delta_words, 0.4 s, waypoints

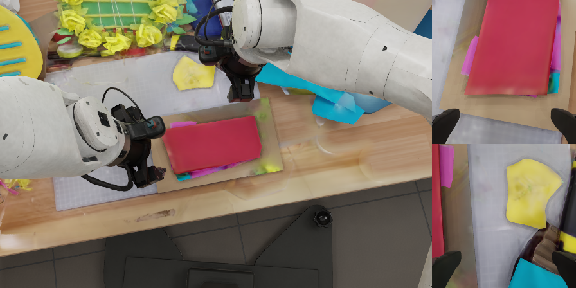R 24 816 327, -23 97 5, -11 -8 99, 81. L -126 828 184, 31 94 11, 34 0 -94, 81. Camera 893, -1 97 23, 100 1 0

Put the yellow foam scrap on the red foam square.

R left 61 up 3 away 22 tipnear 5 cw 13 tipleft 3 open 1 L right 0 tipaway 0 open 1
